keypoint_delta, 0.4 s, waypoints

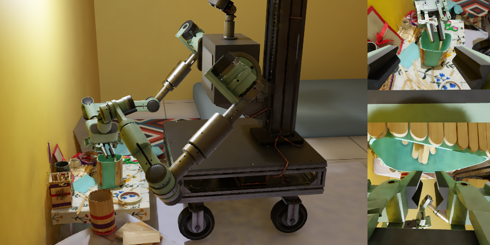R -310 735 1632, 41 43 -80, 89 0 46, 16. L -310 649 1517, -19 65 74, 97 1 24, 68. Base. Head 0 58. Camera 876, 0 34 94, 100 0 0

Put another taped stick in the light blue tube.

R510461486523515516516533538 L500500500504500501495500499 B500500500
